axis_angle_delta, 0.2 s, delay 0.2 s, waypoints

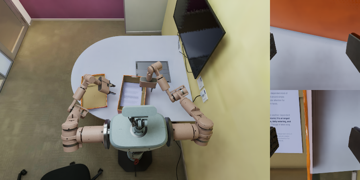R 481 -119 179, 0 0 -100, -14 -99 0, 82. L 511 201 137, 4 -61 -79, -100 -7 0, 82. Camera -176 35 1413, 47 -3 -88, -3 -100 1

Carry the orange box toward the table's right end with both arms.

right position: -0.1 0.2 0.1; rotation: 0.46 0.53 0.71 0.2
left position: -1.1 -0.7 -0.6; rotation: -0.56 -0.13 -0.82 3.9
